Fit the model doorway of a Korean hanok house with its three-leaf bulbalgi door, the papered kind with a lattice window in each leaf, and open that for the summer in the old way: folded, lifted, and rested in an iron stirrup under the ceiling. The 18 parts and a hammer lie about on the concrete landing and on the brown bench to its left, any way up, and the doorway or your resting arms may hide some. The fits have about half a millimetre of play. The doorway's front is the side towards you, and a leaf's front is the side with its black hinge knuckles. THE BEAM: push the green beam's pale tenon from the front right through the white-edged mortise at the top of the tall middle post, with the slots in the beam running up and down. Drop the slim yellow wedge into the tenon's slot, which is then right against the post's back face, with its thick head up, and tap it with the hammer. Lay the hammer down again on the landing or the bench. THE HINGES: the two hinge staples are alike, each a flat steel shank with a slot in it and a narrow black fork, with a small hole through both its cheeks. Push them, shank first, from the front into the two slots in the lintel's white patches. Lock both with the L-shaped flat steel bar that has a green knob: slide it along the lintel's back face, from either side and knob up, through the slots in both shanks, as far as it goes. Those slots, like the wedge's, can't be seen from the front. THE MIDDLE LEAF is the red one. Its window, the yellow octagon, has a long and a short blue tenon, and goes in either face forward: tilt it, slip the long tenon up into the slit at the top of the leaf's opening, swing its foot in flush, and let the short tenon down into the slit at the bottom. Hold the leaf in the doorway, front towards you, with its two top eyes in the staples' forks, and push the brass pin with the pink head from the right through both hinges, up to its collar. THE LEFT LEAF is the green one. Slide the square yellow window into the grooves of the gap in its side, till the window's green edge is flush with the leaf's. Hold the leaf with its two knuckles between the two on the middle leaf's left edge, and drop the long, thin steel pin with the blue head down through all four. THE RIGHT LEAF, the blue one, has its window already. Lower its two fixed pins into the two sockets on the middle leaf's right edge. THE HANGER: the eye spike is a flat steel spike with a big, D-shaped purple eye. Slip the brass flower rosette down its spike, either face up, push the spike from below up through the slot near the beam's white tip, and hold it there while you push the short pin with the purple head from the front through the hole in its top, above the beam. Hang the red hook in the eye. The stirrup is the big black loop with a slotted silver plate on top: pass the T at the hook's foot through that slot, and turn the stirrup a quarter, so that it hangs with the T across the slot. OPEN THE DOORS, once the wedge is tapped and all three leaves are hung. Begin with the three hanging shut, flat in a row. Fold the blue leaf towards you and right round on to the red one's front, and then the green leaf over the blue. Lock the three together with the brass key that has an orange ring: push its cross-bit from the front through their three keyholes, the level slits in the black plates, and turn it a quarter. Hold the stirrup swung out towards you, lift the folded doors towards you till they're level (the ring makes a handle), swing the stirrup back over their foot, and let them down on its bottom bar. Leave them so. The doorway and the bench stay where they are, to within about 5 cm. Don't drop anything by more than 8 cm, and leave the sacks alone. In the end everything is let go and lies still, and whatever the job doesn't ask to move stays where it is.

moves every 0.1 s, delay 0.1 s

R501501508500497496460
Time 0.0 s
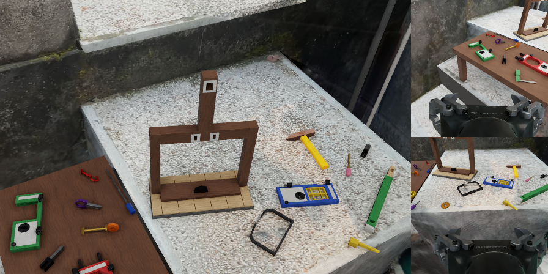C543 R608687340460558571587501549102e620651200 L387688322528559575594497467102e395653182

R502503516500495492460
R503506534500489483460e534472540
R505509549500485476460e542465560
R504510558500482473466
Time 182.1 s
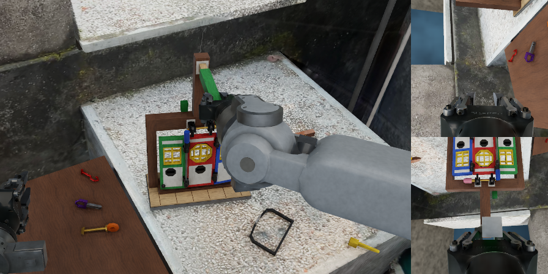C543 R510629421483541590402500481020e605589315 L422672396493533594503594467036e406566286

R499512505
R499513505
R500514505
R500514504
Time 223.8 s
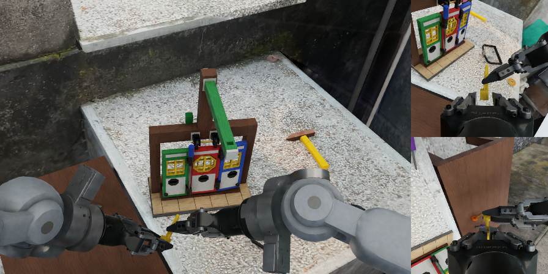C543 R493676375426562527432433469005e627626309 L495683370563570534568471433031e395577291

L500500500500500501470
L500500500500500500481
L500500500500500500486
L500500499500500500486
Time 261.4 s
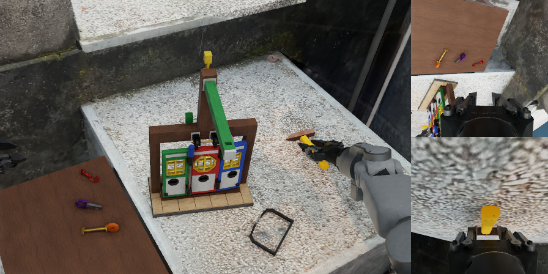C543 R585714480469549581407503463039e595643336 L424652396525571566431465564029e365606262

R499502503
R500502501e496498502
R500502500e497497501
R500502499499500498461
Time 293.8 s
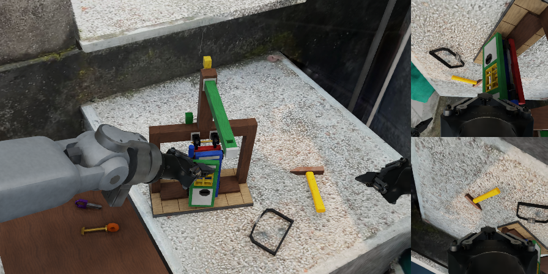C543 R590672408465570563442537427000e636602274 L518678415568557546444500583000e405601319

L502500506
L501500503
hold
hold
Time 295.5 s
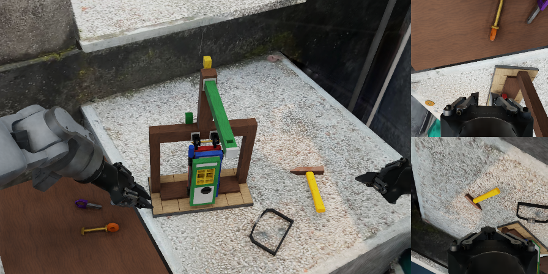C543 R590672408465570563442537427000e636602274 L481694400555582516474498597022e399596312

L452524495496510512500
L460520497497508510500
L474513498498506506500
L485508499499503504500
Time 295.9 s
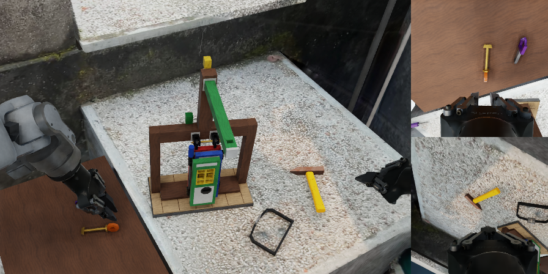C543 R590672408465570563442537427000e636602274 L464703398543590504489500599022e403596315

L491504499
L497501500
hold
hold
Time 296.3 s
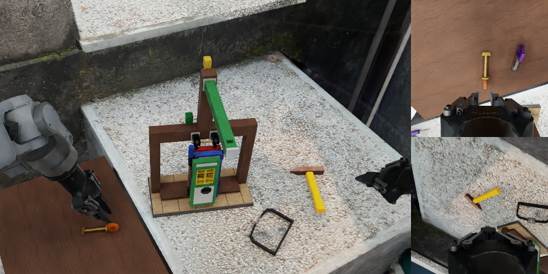C543 R590672408465570563442537427000e636602274 L461704398540591503491501600022e403597316

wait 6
L501509500
L502517501
L503520500
L503517501
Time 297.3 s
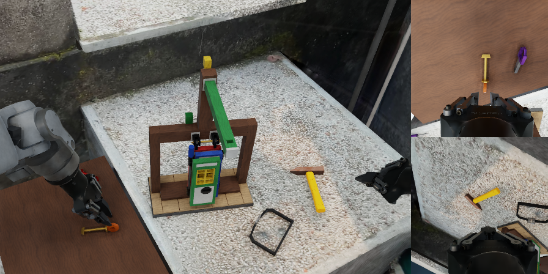C543 R590672408465570563442537427000e636602274 L461709398540592503491501600022e404598317

L503514502
L504513501
L503509501
L502505501
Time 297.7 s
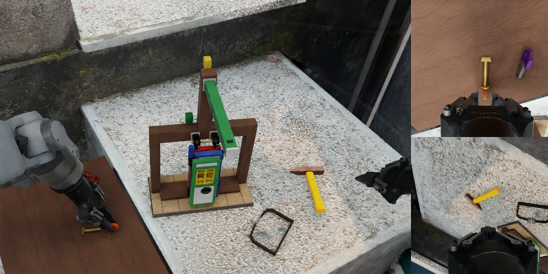C543 R590672408465570563442537427000e636602274 L462715398540592503491501600022e405601319

L502502501
L501500501
L501499501501500500478
L501500501501500500478
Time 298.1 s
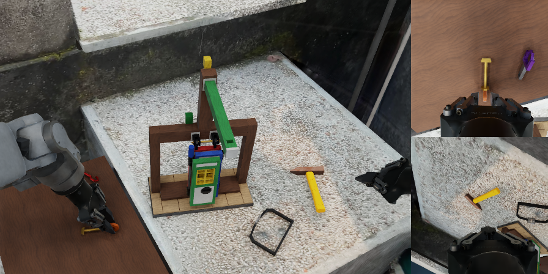C543 R590672408465570563442537427000e636602274 L463716398540592503491501600017e405602319

L501500500500501500488
hold
hold
hold
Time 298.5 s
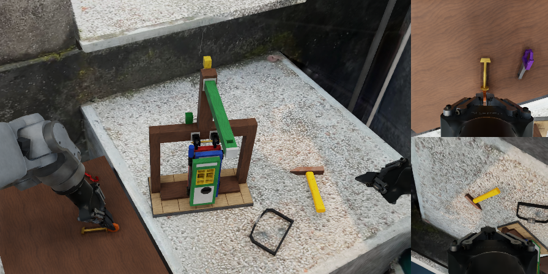C543 R590672408465570563442537427000e636602274 L463716399539592503492500600006e405601319

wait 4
L501492500
L501485500
L502476499
L503473497500501499496
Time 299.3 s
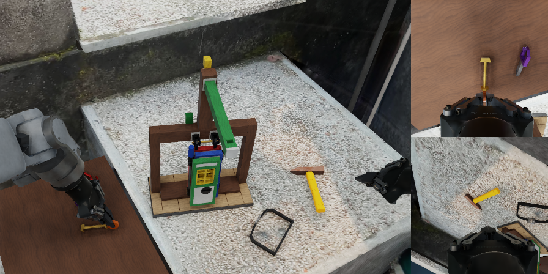C543 R590672408465570563442537427000e636602274 L463712399539592503492500600006e405600319

L513481488500507499496
L521492480500512500496
L533499466499520500496
L541499459499525499496
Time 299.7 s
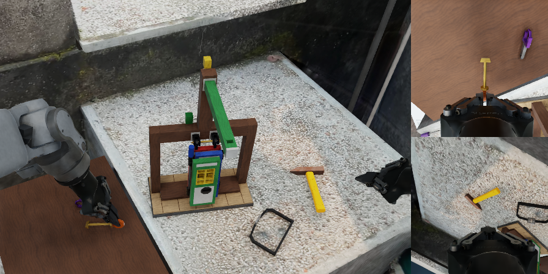C543 R590672408465570563442537427000e636602274 L469706392540592498506500600006e406596317

L539499462499523499496
L534499466500520500496
L524504475500514500496
L518508481499510500496
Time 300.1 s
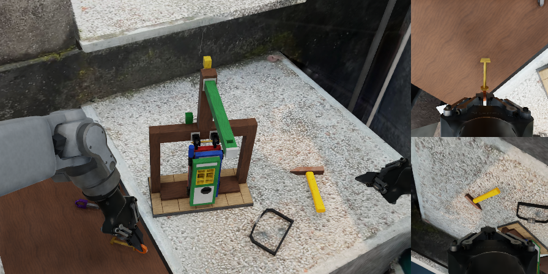C543 R590672408465570563442537427000e636602274 L483706378538592485536500593006e411594319

L508516490499505500496
L504521496
L500518499
L499513499
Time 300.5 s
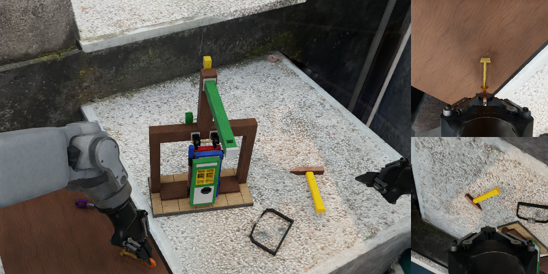C543 R590672408465570563442537427000e636602274 L486712374537591482542501591006e414596321

L499505501
L499502500
hold
hold
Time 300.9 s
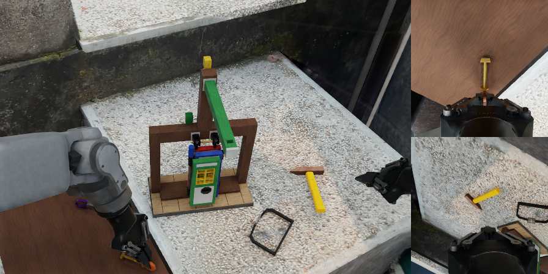C543 R590672408465570563442537427000e636602274 L486714374537591482542501591006e414597322

L500502501
L500504501
L499505500
L499504500
L499504500
L500504500
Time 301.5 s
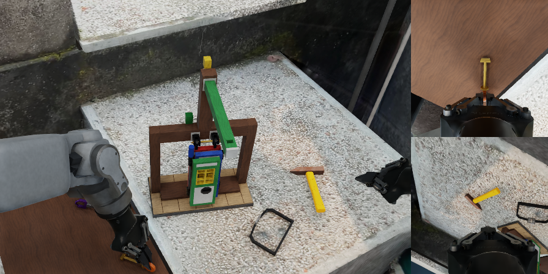C543 R590672408465570563442537427000e636602274 L486715374537591482542501591006e414598322

L499503500
L500500500
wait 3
L500500500500500500517
L500500500500500500518
L500500500500500500514
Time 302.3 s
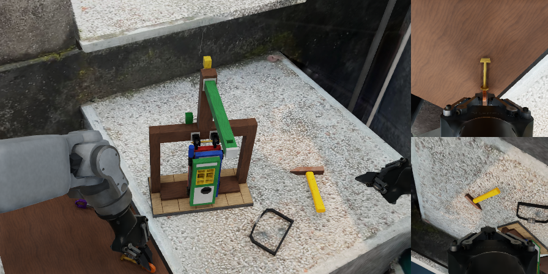C543 R590672408465570563442537427000e636602274 L486716374537591482542501591013e414598322

hold
hold
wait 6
R498501499500500500522 L498492501
R496502498500500500522 L496484502
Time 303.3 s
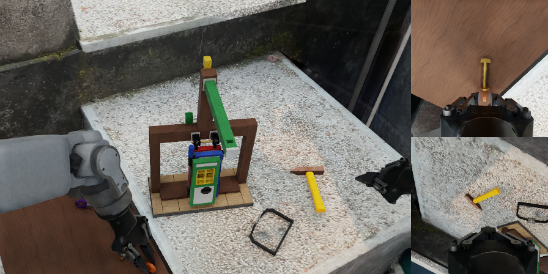C543 R590672408465570563442537427002e636603274 L486715374536591482543501590022e414597322

R490503496499499501518 L493473504
R486504495499499501506 L491468506500498499500
R479507493498499501500 L491476509499490494500
R474508490498498502500 L490487511497483491500
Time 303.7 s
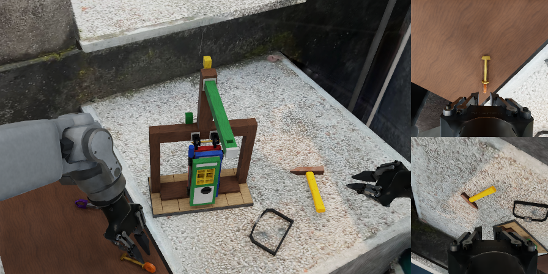C543 R586673406464570562442535426021e636603274 L483705375539591482540501592022e411595319

R470509488498497502500 L484496511495475487500
R468510488497498502500 L484499512494469483500
R467510487497498502500 L482502511493466482500
R467509487498497502500 L485501510493467482500
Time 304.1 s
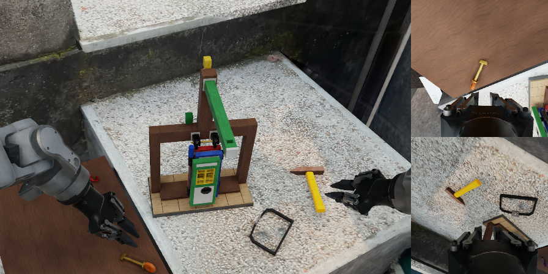C543 R575677402460571559443531424021e635602276 L478702383561579497501503600022e395599311

R468510487498497502500 L487500509493467483500
R467511487497497502500 L488501508493466485500
R467510487497497502500 L490501505493466487500
R467510487498497502500 L492499504494465488500
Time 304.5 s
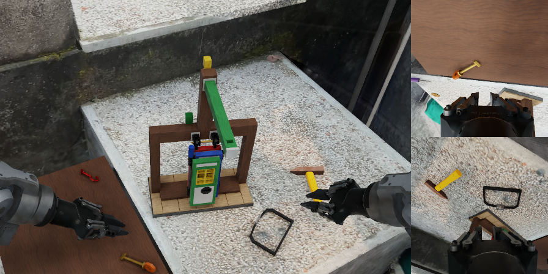C543 R562681398456571555444526421021e634601280 L471702390572564526453518586022e379607298

R467510487498497502500 L495497503496467491500
R467511487497497502500 L498498500497470493500e487508480
R467510487497497502500 L499497500500472495500
R467510487498497502500 L499498500501473496500
